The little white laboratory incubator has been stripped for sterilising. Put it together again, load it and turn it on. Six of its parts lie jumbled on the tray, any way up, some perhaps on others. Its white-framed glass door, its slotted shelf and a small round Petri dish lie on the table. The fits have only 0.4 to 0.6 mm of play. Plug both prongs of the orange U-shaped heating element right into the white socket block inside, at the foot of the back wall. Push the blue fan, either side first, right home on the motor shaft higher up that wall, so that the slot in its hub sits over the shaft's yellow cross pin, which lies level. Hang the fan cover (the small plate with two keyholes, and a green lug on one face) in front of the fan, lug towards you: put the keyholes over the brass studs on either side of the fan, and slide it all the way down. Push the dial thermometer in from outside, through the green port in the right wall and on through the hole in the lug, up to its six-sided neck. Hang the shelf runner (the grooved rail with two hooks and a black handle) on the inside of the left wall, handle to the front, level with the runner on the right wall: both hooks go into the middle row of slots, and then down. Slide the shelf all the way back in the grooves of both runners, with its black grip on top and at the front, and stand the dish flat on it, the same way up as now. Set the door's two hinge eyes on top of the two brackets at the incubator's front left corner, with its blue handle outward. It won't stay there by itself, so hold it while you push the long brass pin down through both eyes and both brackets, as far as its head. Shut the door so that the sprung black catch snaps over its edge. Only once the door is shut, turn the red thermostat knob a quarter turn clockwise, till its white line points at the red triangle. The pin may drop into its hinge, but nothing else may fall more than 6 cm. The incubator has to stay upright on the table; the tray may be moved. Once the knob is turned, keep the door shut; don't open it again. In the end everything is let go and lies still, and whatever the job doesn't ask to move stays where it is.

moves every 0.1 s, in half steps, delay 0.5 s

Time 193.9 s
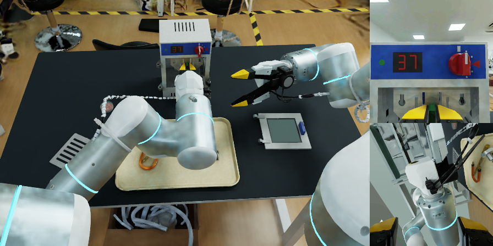C552 R531657401407495464507595469079e620575353 L499671448494502600600500506008e400678307

L492506517
L492508515
L496504514
L497500513
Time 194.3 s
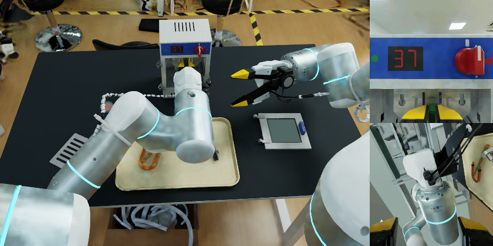C552 R531657401407495464507595469079e620575353 L498672453494503600600500506008e402678308

L499498511e512506499
L498500509e514508498
L496502509
L494506508
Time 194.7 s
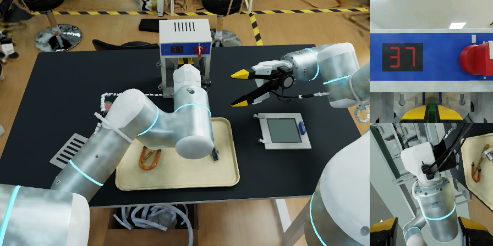C552 R531657401407495464507595469079e620575353 L498672456494503600600500506008e404680308

L496504509
L498500509
L498500509
L498498509
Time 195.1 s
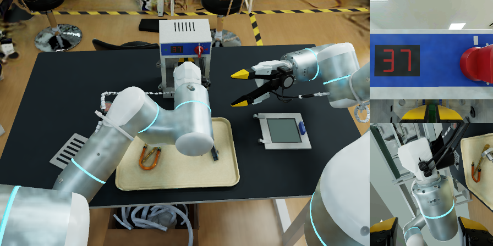C552 R531657401407495464507595469079e620575353 L498671457494502600600500506008e405680309

L498500509
L499500511e511504501
L499500511e511506501
L496502509
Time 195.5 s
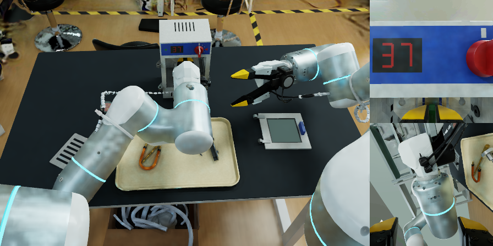C552 R531657401407495464507595469079e620575353 L497672459494503600600501506008e406680310

L495504505
hold
hold
hold
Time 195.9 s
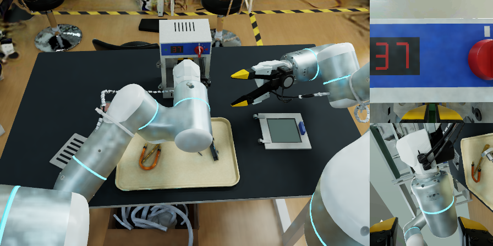C552 R531657401407495464507595469079e620575353 L497672461494503600600500506008e407680311

L501498502
L501498504
L499498504
hold
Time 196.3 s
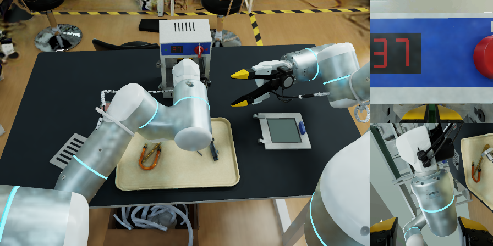C552 R531657401407495464507595469079e620575353 L497672462494503600600500506008e407680311

L499500502
hold
hold
L501500502
hold
hold
L501500502
hold
L499500502
L499500504
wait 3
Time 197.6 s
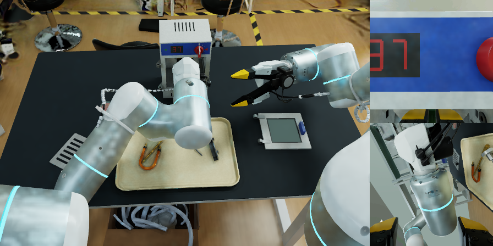C552 R531657401407495464507595469079e620575353 L497672463494503600600500506008e407680312

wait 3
L501500502
L501500504
L501500504
L499500504
L499500504
hold
L501502502
hold
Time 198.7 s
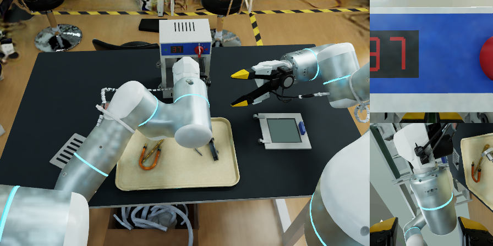C552 R531657401407495464507595469079e620575353 L497672464494503600600500506008e408680312

L500504500
hold
L498504501
L498506501
L498508501
L500508500
L498508501
L498508499
L496508499
L496508499
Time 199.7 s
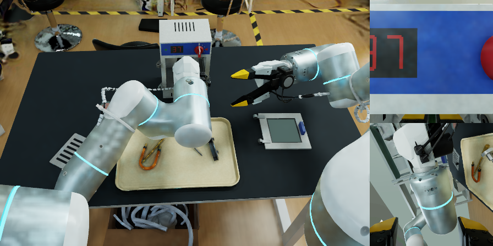C552 R531657401407495464507595469079e620575353 L497672464494503600600500506008e408680313

L498508499
L498508501
L496508501
L498506499
L498506499
L498506501
L498506501
L498506501
L498504501
L498504501
L498504501
L498504501
L498504501
L498504501
L498502501
hold
L498500501
L498498501
L498496501
L498494501
L498494501
L499494502
L498494501
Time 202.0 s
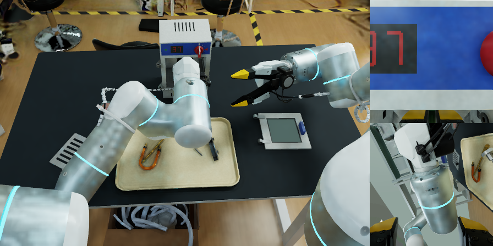C552 R531657401407495464507595469079e620575353 L497673464494503600600500506008e408680313

L500494500
L500496500
hold
L498498501
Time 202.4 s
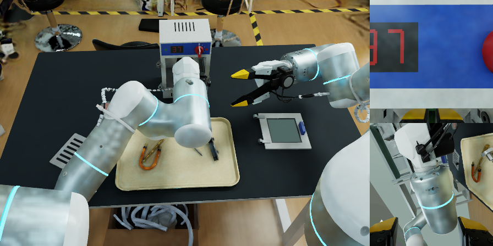C552 R531657401407495464507595469079e620575353 L497673464494503600600500506008e408680313

hold
L500500500
L502502499
L500502500
L500504500
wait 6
L500506500
L500508500
L500510500
L500510500
L500508500
L500506500
L500504500
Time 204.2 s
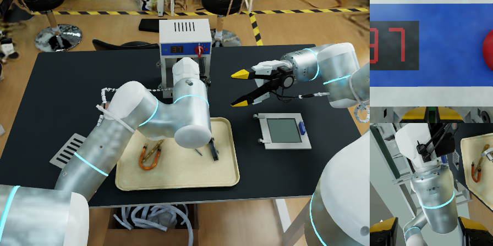C552 R531657401407495464507595469079e620575353 L497673464494503600600500506008e408680313

hold
hold
hold
hold
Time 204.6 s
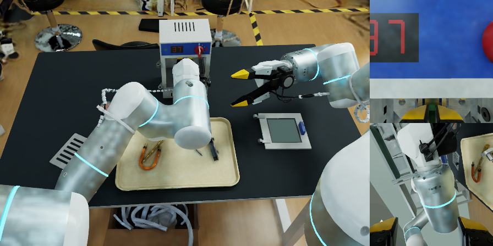C552 R531657401407495464507595469079e620575353 L497674464494503600600500506008e408680312

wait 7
L500500500
L500500500500500500524
L500502500500500500524
L500500500500500500518
hold
hold
hold
hold
hold
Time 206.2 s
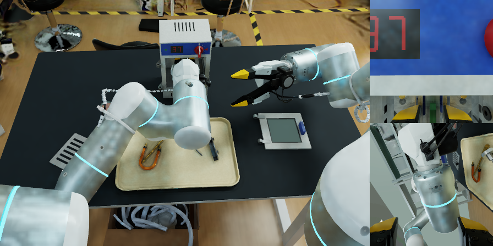C552 R531657401407495464507595469079e620575353 L496675464494503600600501506029e408680312

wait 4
L504504470e496506476
L509506404502500501500e486518427
L516504348e478524382
L518504354e481520387
L512502416e490510434
L499504473
L495504497
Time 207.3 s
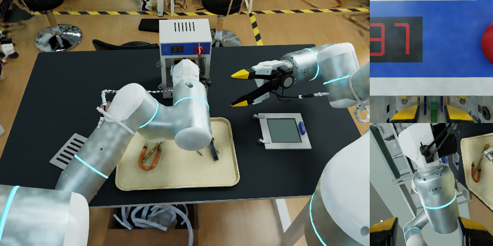C552 R531657401407495464507595469079e620575353 L496674461493502600600501507031e407681309

L496502501
L498502501
hold
hold
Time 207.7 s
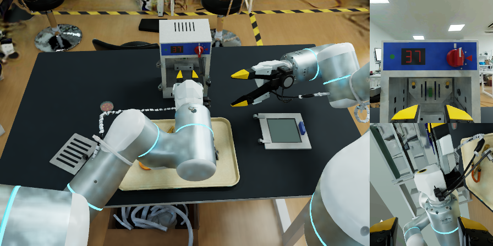C552 R531657401407495464507595469079e620575353 L499674441494502600600500506031e405684294

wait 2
L488508493e490498488
L456528477498502499500e469490457
L411548454493502496500e442476412
L355558434490500494500e422458370
L309548418492498494500e411434336
L274524405493494496500e413408314
L257492395496490499500e426384307
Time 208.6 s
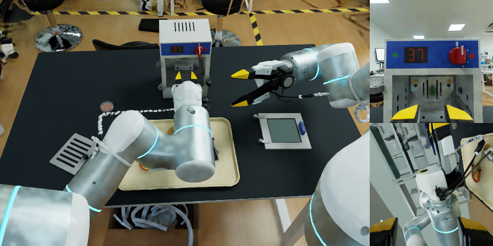C552 R531657401407495464507595469079e620575353 L498675440494502600600501506031e404684293

L266454391503488503500e446368312
L290430392506490507500e468366326
L332418401507492509500e490376351
L370428422505492509500e504400387
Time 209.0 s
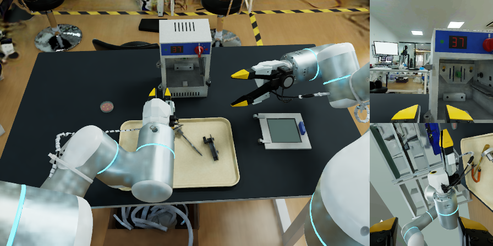C552 R531657401407495464507595469079e620575353 L473683427499506600600496501031e388673269

L422450449504496507500e509436429
L462478475e509472466
L487494491
hold
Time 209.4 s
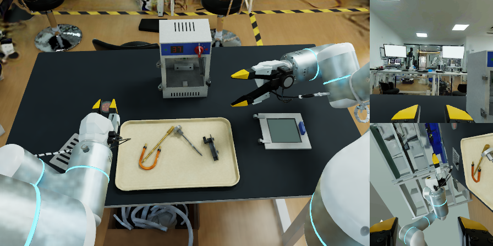C552 R531657401407495464507595469079e620575353 L434673407497504600600497503031e377650238

hold
hold
hold
hold
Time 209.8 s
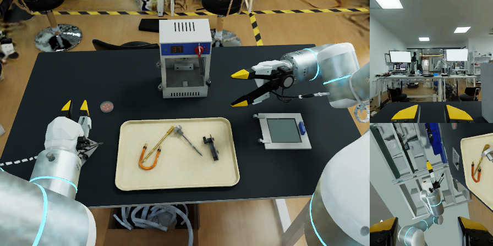C552 R531657401407495464507595469079e620575353 L421665399494501600600501506031e378638225

R495500495504498499500e500496500
R481502484516492498500e494488502
R465506470532482497500e487478506
R451508460545470496500e478470510
R443514451555460495500e470462512
R436520449565452496500e461456517
R436526449570442499500e455452519
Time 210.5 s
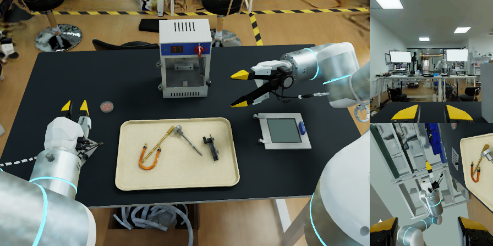C552 R530658400407497462508596472079e620574353 L421665398494501600600501506031e378638224

R441530458573434502500e450452520
R443534474576428506500e446454521
R447534488574426506500e445456519
R448528500569424508500e445460517
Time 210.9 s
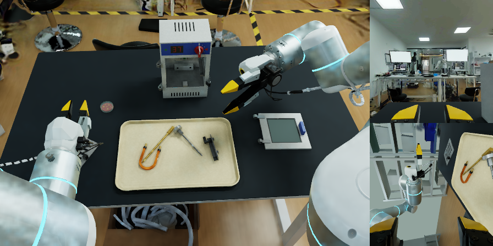C552 R523663392418517445514598510079e616568354 L421665398494501600600501506031e378638224

R451524510561426510500e447466517
R449518516550432509500e450472516
R454512515541442505500e456478514
R460506511531454506500e467484509
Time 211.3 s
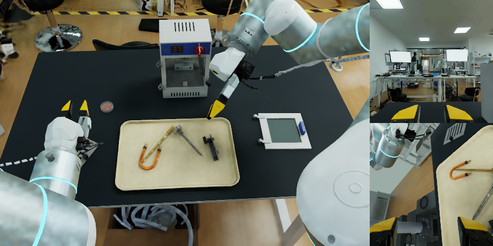C552 R515671387448552432495577563079e607558357 L421665398494501600600501506031e378638224

R472502504518472503500e479490506
R487502499506490500500e489498505
R493504498
R497504497
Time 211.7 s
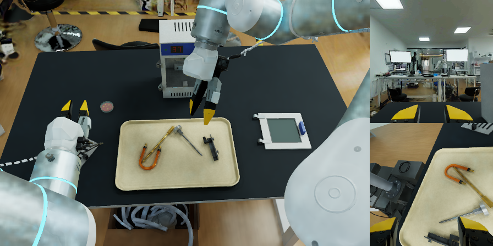C552 R507676391477577441455545577079e598551359 L421665398494501600600501506031e378638224

R497504497
R497504497
R497504497
R497504497
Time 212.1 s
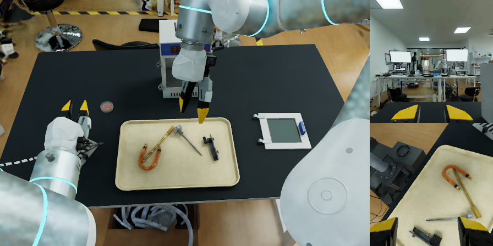C552 R503676392484583447442535573079e594549360 L421665398494501600600501506031e378638224

hold
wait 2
R483516505507488502500e484502511
R438552515525458508500e446512531
R377586511541426513500e403526556
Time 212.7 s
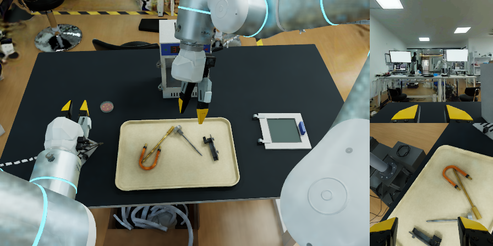C552 R503677392485583447441535573079e593550361 L421665398494501600600501506031e378638224

R325600484545406521500e379542565
R322592456537410523500e385550557
R375560452521440515500e421542536
R444524472506474507500e467520515
R485502498
R500496506
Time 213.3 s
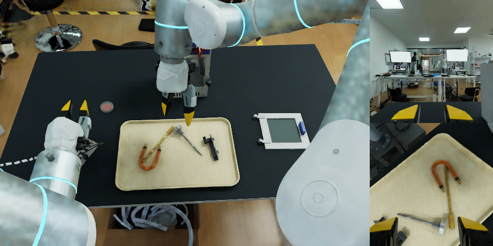C552 R492686398493592461422519559079e585551366 L421665398494501600600501506031e378638224

R501496504
R501496504
R501498504
R501498504
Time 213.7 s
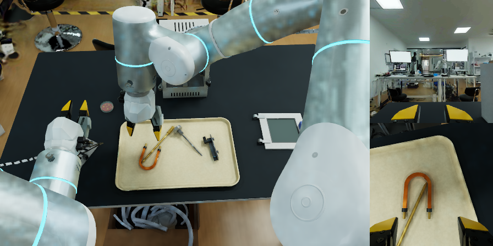C552 R467699390497597475402502520079e568559374 L421664398494501600600501506031e378638224

R501498504
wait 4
R499504496500502500460
R497510490502502499460
R496516487499500498460
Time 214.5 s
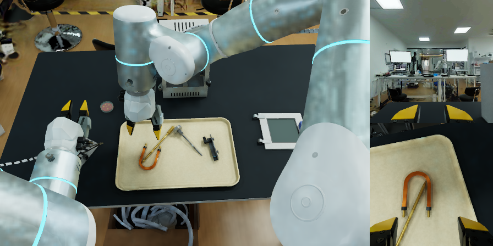C552 R467699391497597475402502520079e569559374 L421664398494501600600501506031e378638224

R497520480499498498475
R493520481499500498487e498524509
R492520479e501526510
R491522482
R495522483
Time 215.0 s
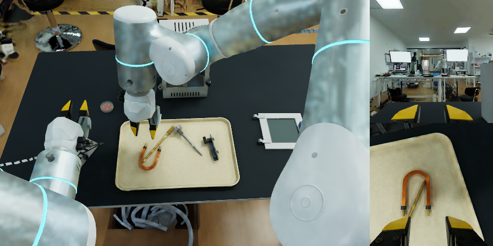C552 R467699391497597476402502521041e568559374 L421664398494501600600501506031e378638224

R496516487
R497516488
R497516488
R498518486
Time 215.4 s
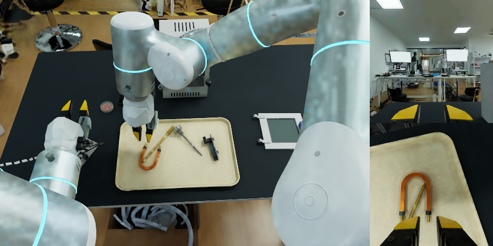C552 R466702389498597477402503522022e568562375 L421664398494501600600501506031e378638224

R499518488
R499516488
R499516488
R497514490
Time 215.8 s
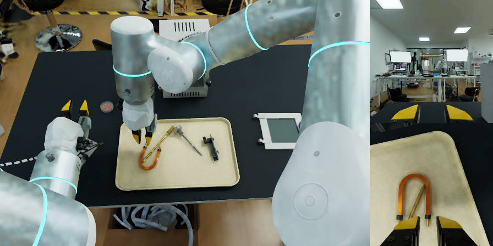C552 R466704388497597477402503522022e567563376 L421664398494501600600501506031e378638224

R497516490
R497516490
R499516490
R499512490
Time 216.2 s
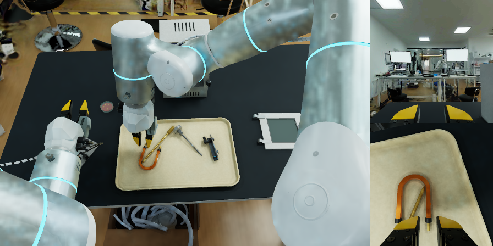C552 R466706387497597477402503522022e566564376 L421664398494501600600501506031e378638224

R497512490
R497514490
R499516490
R499514490
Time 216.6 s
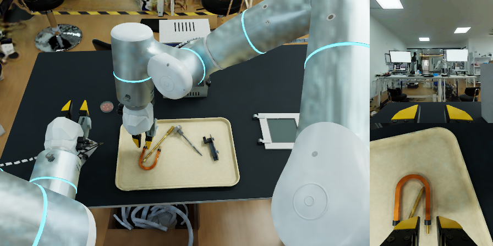C552 R465708387497597477402503522022e565564376 L421664398494501600600501506031e378638224

R497512490
R497512490
R499512490
R500510492
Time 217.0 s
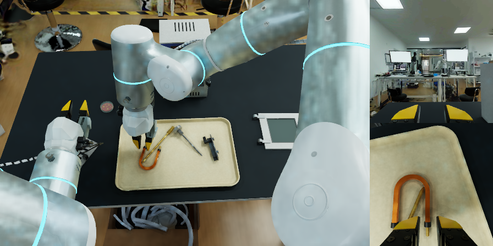C552 R465709387497597477402503522022e565565377 L421664398494501600600501506031e378638224

R498508492
R498506492
R498506492
R498506492
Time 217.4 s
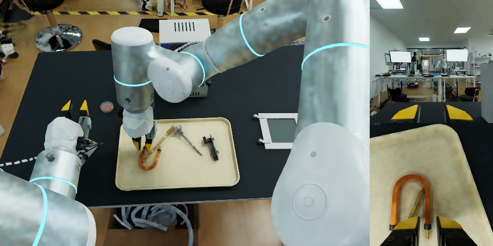C552 R465710386497597477402503522022e564566377 L421664398494501600600501506031e378638224

R498504494
R501502496
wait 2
R499502498500500500479
R499500498500500500479
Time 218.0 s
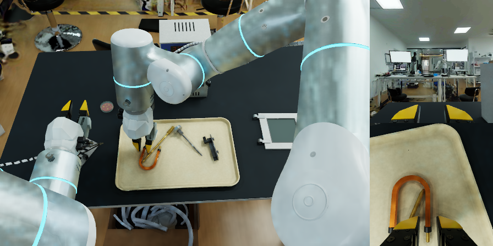C552 R465711386498597476402503521022e564566377 L421664398494501600600501506031e378638224

R499500498500500500492
R500500500500500500495
R500500500500500500495
R500500500500500500495
R500490500
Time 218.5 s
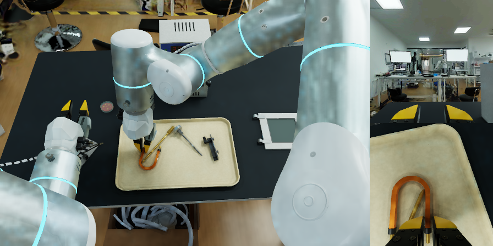C552 R465711386498597476402503521008e564566377 L421664398494501600600501506031e378638224

R500480500
R499470502
R497460511
R497458513
R499464511
R499464511
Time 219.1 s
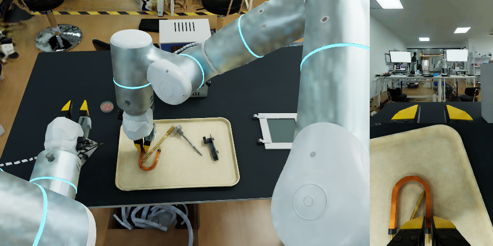C552 R465711385498597476402503521007e564566377 L421664398494501600600501506031e378638224

R498462509
R497460511
R497462511
R499476511
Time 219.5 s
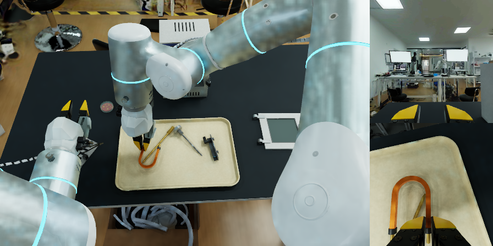C552 R465706384498597476402504521007e566564376 L421664398494501600600501506031e378638224

R498486509
R500492508
R500492508
R500492508
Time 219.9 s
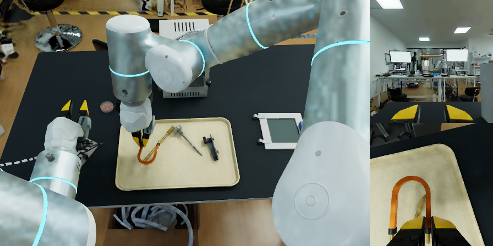C552 R465701384498597476402504521007e568562375 L421664398494501600600501506031e378638224

R500492508
R500494506
R499496504
hold
hold
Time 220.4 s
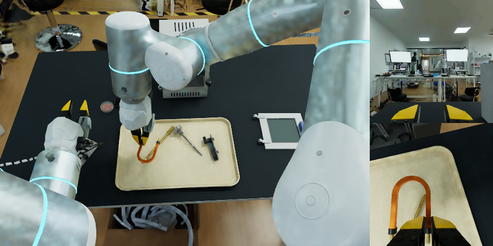C552 R465699384498597476402503521007e569561374 L421664398494501600600501506031e378638224

hold
hold
hold
R510492507500506500495e509490495
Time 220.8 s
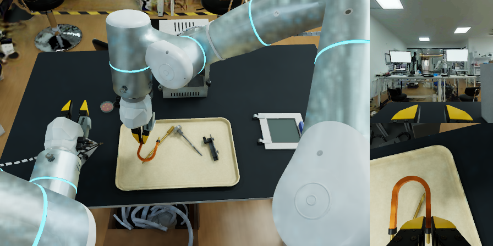C552 R465698385498597476402503521007e570560374 L421664398494501600600501506031e378638224

R537466527502526501495e535464478
R576434549505554505495e570430452
R614406566508574506495e596402421
R639386567508588506495e607390393
R645376557507596510495e608390373
R639378544506594515495e598400361
R626392529504584515495e580418364
R599416514504566513495e557440384
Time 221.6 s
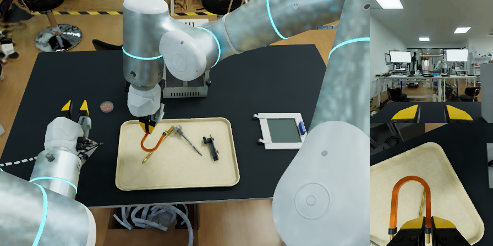C552 R473688391489597480412500547007e579552367 L421664398494501600600501506031e378638224

R563448503502542508495e533464424
R528482496501516502495e512484468
R507498496
R501504498
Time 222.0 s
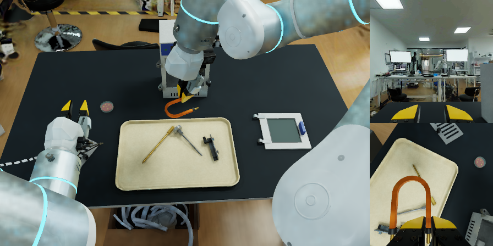C552 R499664403471596497461491592007e597533345 L421664398494501600600501506031e378638224

R502504499
R502504499
R502504499
hold
